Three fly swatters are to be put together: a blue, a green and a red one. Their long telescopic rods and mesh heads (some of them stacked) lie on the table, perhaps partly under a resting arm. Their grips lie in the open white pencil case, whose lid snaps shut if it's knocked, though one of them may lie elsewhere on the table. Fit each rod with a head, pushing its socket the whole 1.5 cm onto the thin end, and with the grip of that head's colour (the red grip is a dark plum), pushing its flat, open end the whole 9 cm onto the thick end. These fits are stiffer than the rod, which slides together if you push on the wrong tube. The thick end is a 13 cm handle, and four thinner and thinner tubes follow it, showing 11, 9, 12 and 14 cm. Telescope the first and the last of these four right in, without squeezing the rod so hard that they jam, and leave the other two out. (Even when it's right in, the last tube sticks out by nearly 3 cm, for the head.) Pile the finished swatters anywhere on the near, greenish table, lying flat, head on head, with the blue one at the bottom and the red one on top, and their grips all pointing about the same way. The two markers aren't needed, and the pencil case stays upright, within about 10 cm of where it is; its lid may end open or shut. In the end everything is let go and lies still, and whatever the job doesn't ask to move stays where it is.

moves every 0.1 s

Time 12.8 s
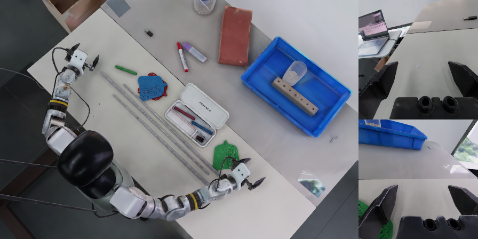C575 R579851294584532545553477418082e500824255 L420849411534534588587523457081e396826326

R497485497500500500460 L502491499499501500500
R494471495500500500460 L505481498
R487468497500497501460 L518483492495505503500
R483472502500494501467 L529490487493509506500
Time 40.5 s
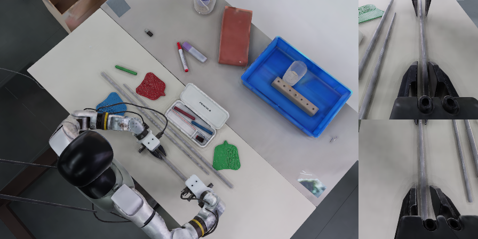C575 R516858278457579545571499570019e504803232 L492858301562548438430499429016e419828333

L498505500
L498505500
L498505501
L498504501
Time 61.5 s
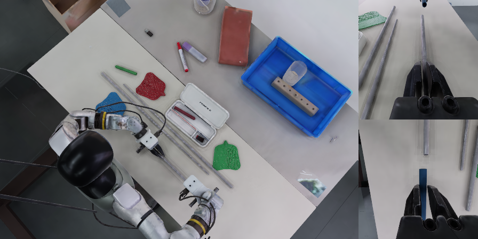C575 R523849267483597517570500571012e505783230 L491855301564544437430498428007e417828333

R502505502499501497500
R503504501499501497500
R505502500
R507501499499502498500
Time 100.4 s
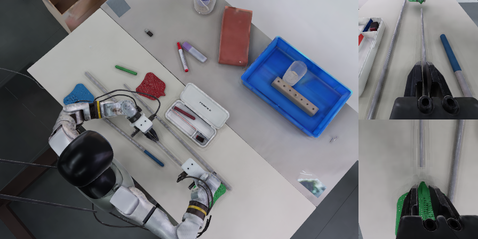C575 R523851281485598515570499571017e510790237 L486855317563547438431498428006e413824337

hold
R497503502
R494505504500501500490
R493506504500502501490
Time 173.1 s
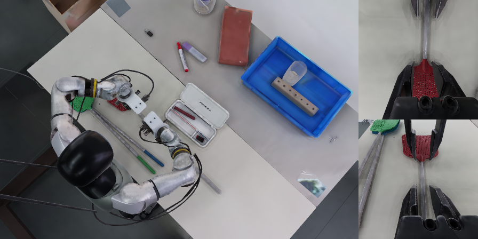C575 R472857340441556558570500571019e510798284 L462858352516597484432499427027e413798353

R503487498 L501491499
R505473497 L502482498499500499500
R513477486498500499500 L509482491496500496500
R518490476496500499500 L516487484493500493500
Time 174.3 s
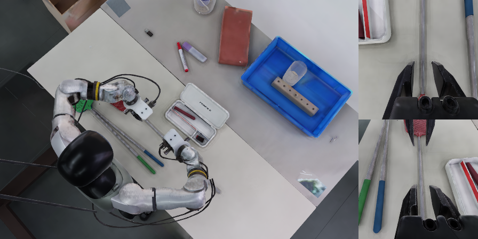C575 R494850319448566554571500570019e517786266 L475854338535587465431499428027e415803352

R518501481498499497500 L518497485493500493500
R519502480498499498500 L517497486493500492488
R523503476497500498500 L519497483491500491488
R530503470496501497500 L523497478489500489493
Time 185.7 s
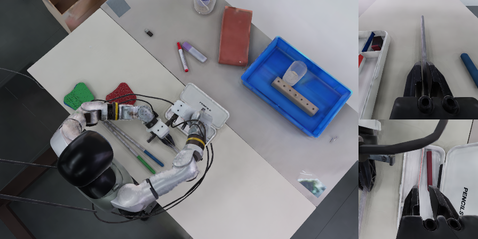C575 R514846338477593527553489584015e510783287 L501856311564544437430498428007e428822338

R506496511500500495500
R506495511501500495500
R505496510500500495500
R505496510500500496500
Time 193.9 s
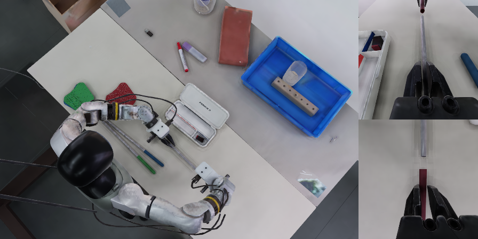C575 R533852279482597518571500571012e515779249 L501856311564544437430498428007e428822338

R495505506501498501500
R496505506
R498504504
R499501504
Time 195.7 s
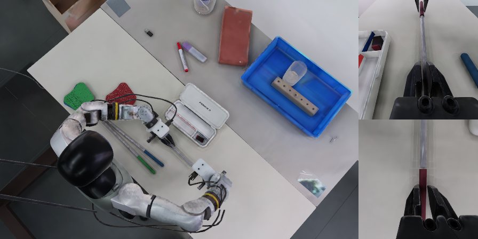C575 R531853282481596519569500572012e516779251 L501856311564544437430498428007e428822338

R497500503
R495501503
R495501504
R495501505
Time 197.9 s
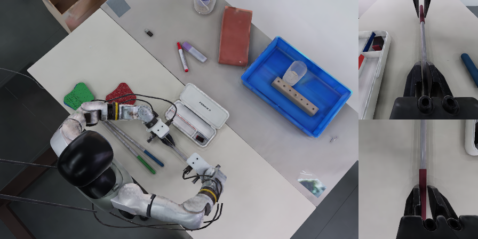C575 R525854288479596520569500572012e516779253 L501855311564544437431498428007e428822338

R499501500498500498500
R500501499498501498514
R500502498499500499505
R501504498
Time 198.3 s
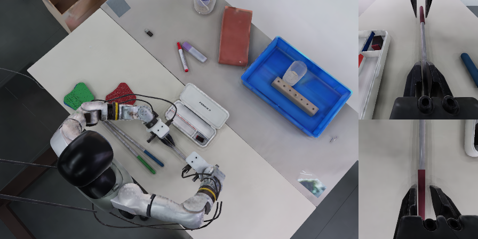C575 R525854289480596519569499572020e516778253 L501856311564545437430498428007e428822338

R501506497
R501505497
R501503497
R500502497499500499491
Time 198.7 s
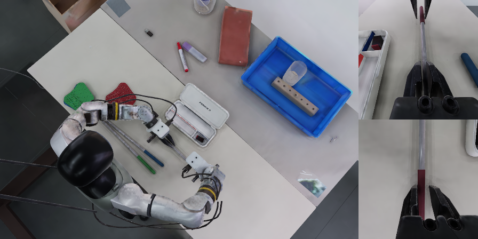C575 R525854289480596519569499572015e516779253 L501856311564545437431498428007e428822338

R500502497499500500491
R500502497499500500495
R501502497
R501502497
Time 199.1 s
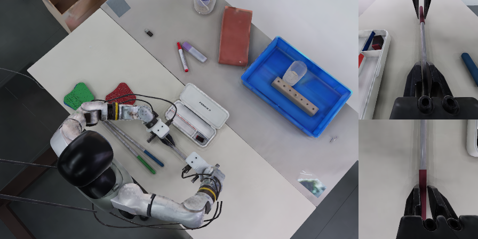C575 R525855289480596520569500573012e516779253 L501856311564545437431498428007e428822338

R501501498499500499504
R501501498
R501501498
hold
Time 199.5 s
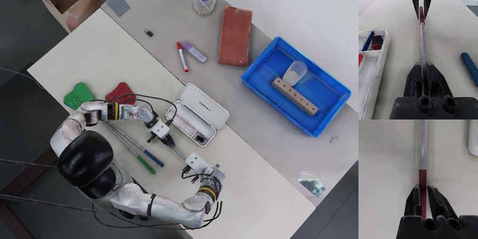C575 R525855288481596519569500573012e516779253 L501856311564545437430498428007e428822338

hold
hold
R499500501501497502500
R498500502503493503500
R498500503503499503500
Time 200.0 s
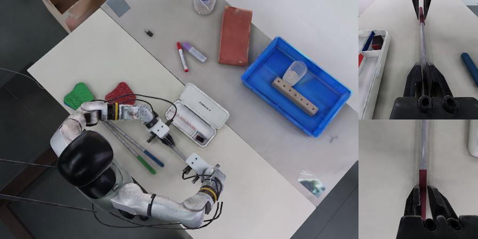C575 R525855288479596520567499574012e516779254 L501856311564545437431498428007e428822338

R498499503502506502500
R495499504502502502500
R494499506502494502500
R493499509503498502500
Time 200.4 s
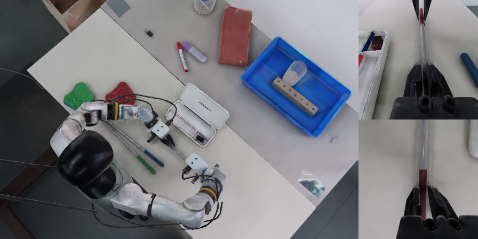C575 R524855289478595520567500574012e516780253 L501856311564545437430498428007e428822338

R492499509503505502500
R490499509503502503500
R490498511503493503500
R489498513503497503500
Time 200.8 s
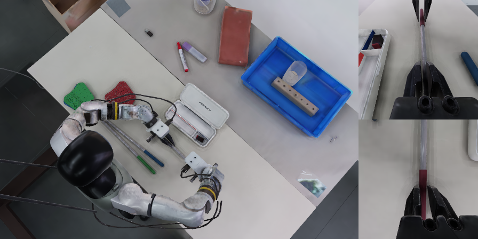C575 R523856290478595521568499573012e516780254 L501856312564545437431498428007e428822338

R488498514503504503500
R486497514502501503500
R485496515503492503500
R483496518504496503500 L501499499
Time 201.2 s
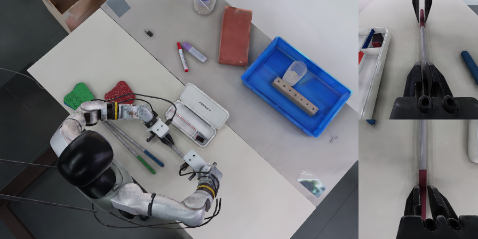C575 R522856291479596521570500572012e516780255 L501856312563545438431498428007e428822338

R481496520504502503500 L501499499
R481496519504499503500 L501498499
R481496518503491503500
R480495521504494504500 L501498499
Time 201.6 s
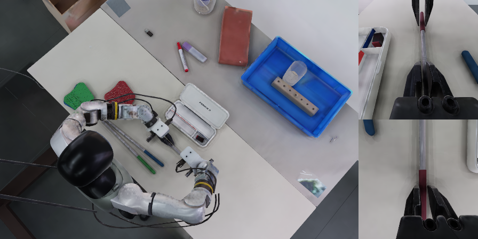C575 R519857295479596521569500572012e517779256 L501856312564545438431498428007e428822338

R481495520504500503500 L501498498
R484496515504505503500
R484496514504498503500e501503501
R483495516504491504500
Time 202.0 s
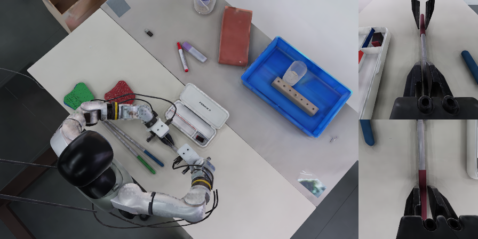C575 R517857297480596521572500570012e517780258 L501856312564546438431497428007e428822338

R483495517504488504500 L501498499
R486495514504496503500
R489496511503505503500
R488496510503503503500
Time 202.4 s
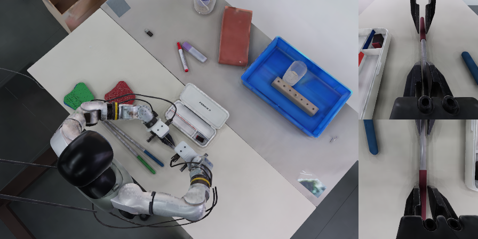C575 R514856299478595521570500571012e517780258 L501856312564545437431498428007e428822338

R490497509503497503500
R491496510503495502500
R491496510503495502500
R493496507503497502500
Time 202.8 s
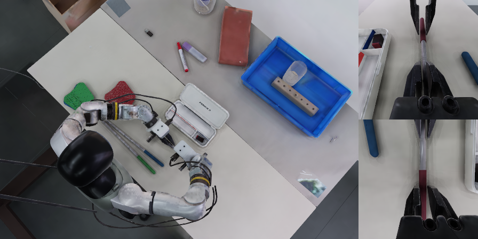C575 R514856300478595522570500572012e517780259 L501856312564545438431498428007e428822338

R493497507503497502500
R493497507503497502500
R493497507503497502500
R493497506502498502500
R494497506502498502500
R494497505502498502500
R495498504
R496498504
R496498504
R496498503
R496498504
R496498504
R496498503
R496498503
R496498503
R496498503
R496498503
R497498503
R495498504
R494498506
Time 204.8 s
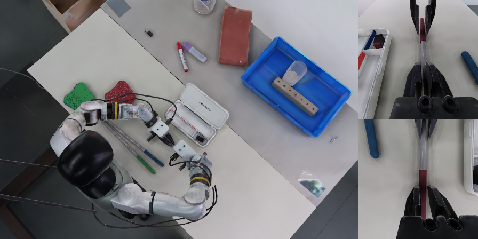C575 R513856300478595522569499572012e517780259 L501856312564545438431498428007e428822338

R494498505
R494498505
R495498505
R495498505
R495498505
R495498504 L501501498
R495498504
R495498504
R495498504
R495498504
R495498504
R495498504
R495498504
R498498502 L500501499
R500498499 L499501500
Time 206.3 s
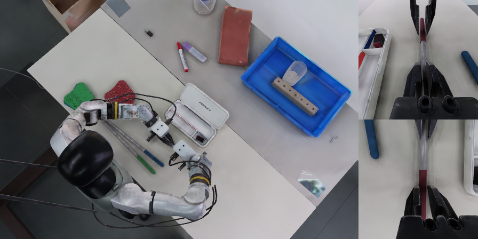C575 R513856300477595522569499572012e517780259 L501856312564545438431498428007e428822338

R501498499502499501514 L499501500
R500498500501499501513
R504502496498501499508 L498504502
R510504492496504497500 L496507507502498504500
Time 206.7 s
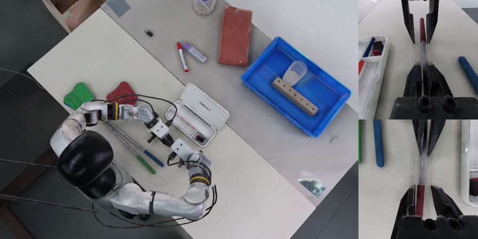C575 R510854303472593526565498576024e517780259 L501854310564542435429499429007e428822338

R510504492496504497500 L497507507502498504500
R510504492496504497500 L498505504
R509488493497503498500 L499499502502499502500
R507472495499503499500 L499495501503500503500
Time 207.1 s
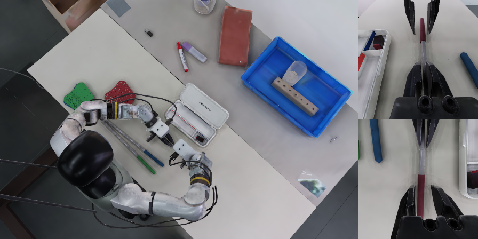C575 R513852302476594525568498574024e517779258 L501855312563546438431498428007e428821339

R503475496 L500495499503500502500
R503485494500504502500 L497491499503500504500
R510488494501507502500 L494488501505499506500
R517489494503510503500 L480489505504497505500
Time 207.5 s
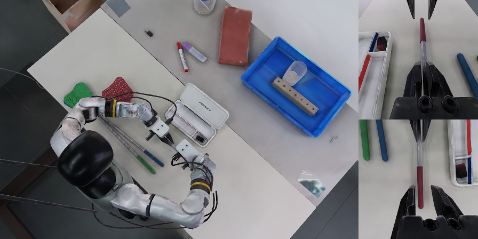C575 R515846299476593527572499569024e515775253 L499852313562552441431499427007e426819341

R520493495504511503500 L469494507502496503500
R517497496504508502500 L472496506500496501500
R515498495503508502500 L474493505500496499500
R516498495503509502500 L470495508500495499500
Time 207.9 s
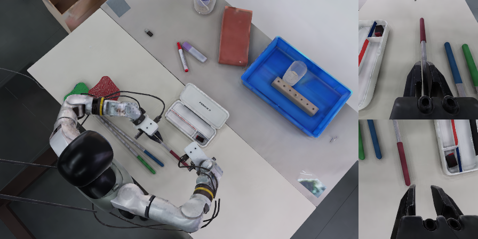C575 R521844298476591533579498562024e515776250 L488852316563555445436497424007e415817343

R517498494503509502500 L468497510500495499500
R517497494503510503500 L469494509499495498500
R518497494504510503500 L468494509499495497500
R517497494504509502500 L469495509500495497500
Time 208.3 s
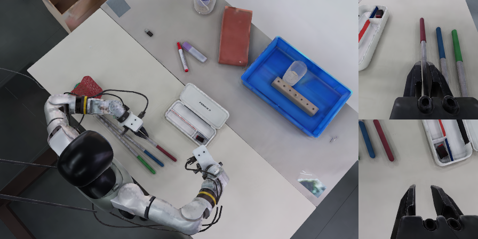C575 R526843296477589539585498553024e514776249 L475852320566555449441497419007e401814342

R519497494504510502500 L476497507500496497500
R519497494503510502500 L481499506500497497500
R518497494503510502500 L485501505500497498500
R516497494503509502500 L491504504
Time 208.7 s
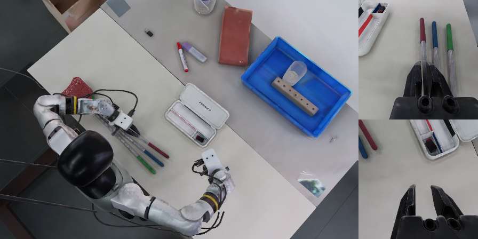C575 R532843294480587545590498544024e514777248 L469852321569553451444498417007e394811340

R514498495503508502500 L496506503500499499500
R513498495502507501500 L498508503
R511498495502506501500 L497510501
R510498496502505501500 L496510500499500500500
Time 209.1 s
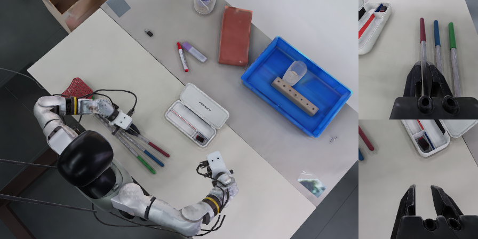C575 R535842293481585548592499538024e514778248 L469853322571552452444499417007e394812340

R508499496501504501500 L496508500
R505500498501503500500 L496508501
R502501498 L496510500
R501501498 L496509499
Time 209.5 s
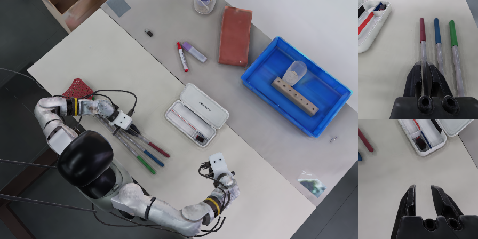C575 R536842293482585549593499536024e514778248 L469855322571551452444499417007e394813339

R501501498 L496507499
R501501498 L496505500
R501500499 L496504500
R502500499 L496504500
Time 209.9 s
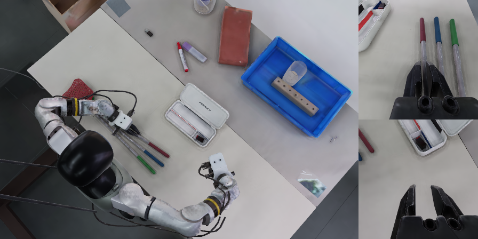C575 R536842293482585550593499536024e514778247 L469856322571551451444499417007e395813339

L496504499
L497504500
L497503500
L497503500
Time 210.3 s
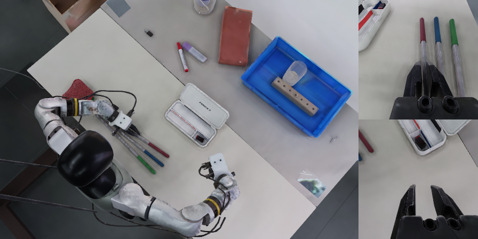C575 R537842292482585550594499535024e514778247 L469856322572550451444499417007e394814339

L498502500
L498502500
L498502500
L498502500
hold
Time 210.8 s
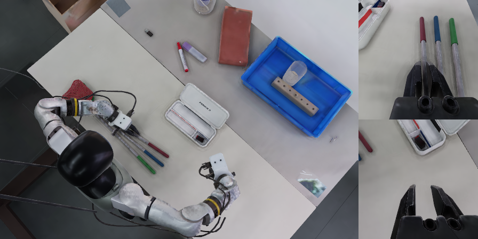C575 R537842292482585550594499535024e514778247 L468856322571551451444498417007e394813339

hold
hold
hold
hold
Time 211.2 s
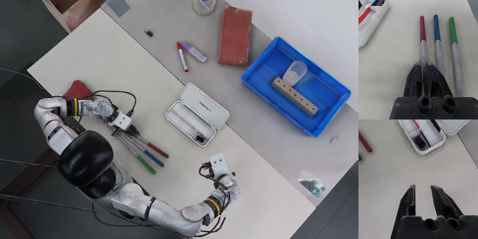C575 R537842292482585550594499535024e514778247 L468857322571551451445498417007e394813339

hold
hold
L501499500500500499508
L501499500500500499508
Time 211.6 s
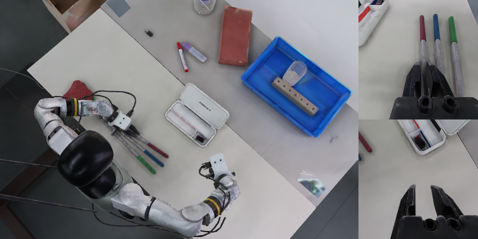C575 R537842292482585550594499535024e514778247 L467857322570552451444498417010e394813339

L501499500500500499506
L502498500
L502497500
L502498501
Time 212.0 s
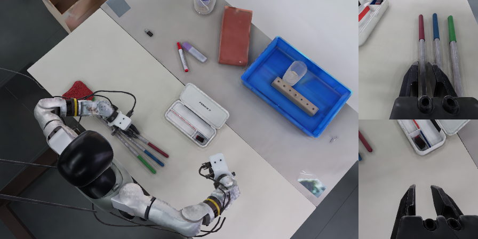C575 R537842292482585550594499535024e514778247 L467857322570552451444498417014e394813339

L502484501
L502469502
L504460517501495501500
L507460530501490502500
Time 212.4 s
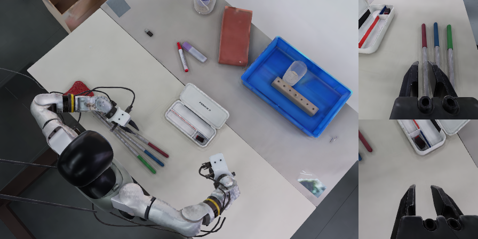C575 R537842292482585550594499535024e514778247 L468848326571553454447499415014e393808341

L507467537500488503500
L506473537500489503500
L506477537500489503500
L503485528501492502500
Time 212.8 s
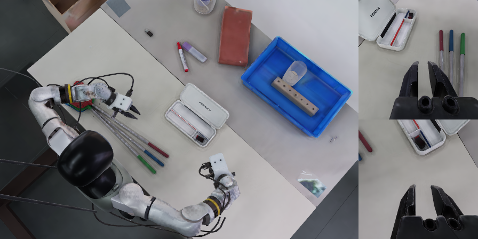C575 R537842292482585550594499535024e514778247 L470839338574556464457498410014e393801344

L503486527501492502500
L503485527501492502500
L503484529501492502500
L502487524501493502500
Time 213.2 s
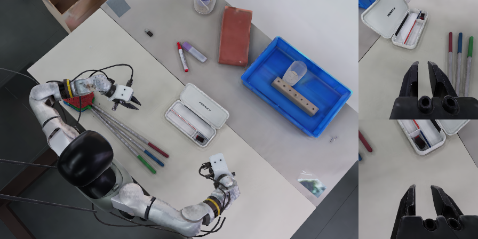C575 R537842292482585550594499535024e514778247 L471835346575559470464498407014e394799346

L502489521501494502500
L502490518501495501500
L501493513501496501500
L501493511501496500500
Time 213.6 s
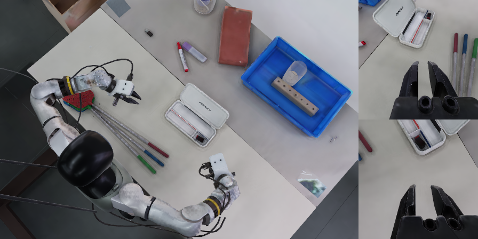C575 R537842292482585550594499535024e514778247 L472833350575560473468497405014e395798347

L501493511501497500500
L501492513501496500500
L501491514502496500500
L501492513501496500500
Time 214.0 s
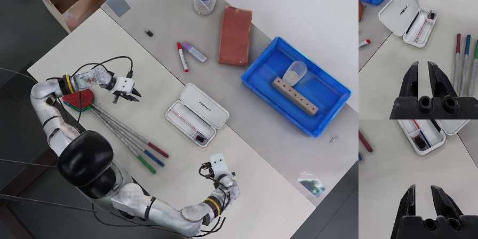C575 R537842292482585550594499535024e514778247 L472832352575561476471497404014e396797347

L502492511501497500500
L501494508
L501495506
L501496505
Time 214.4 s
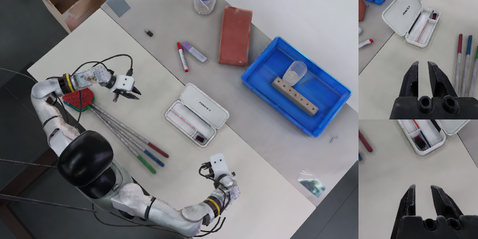C575 R537842292482585550594499535024e514778247 L472831354575562477472497404014e396796348

L501496505
L502495504
L501496503
L501497502
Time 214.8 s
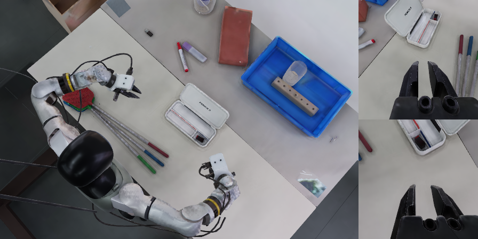C575 R537842292482585550594499535024e514778247 L472830354575562477473498404014e396796348

hold
hold
hold
hold
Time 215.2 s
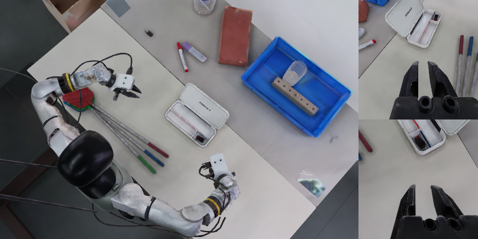C575 R537842292482585550594499535024e514778247 L472830355576561478473498404014e396796348

hold
hold
hold
hold
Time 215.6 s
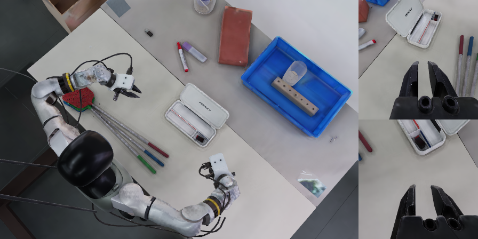C575 R537842292482585550594499535024e514778247 L472830355576561478473498404014e396796348

hold
hold
hold
hold
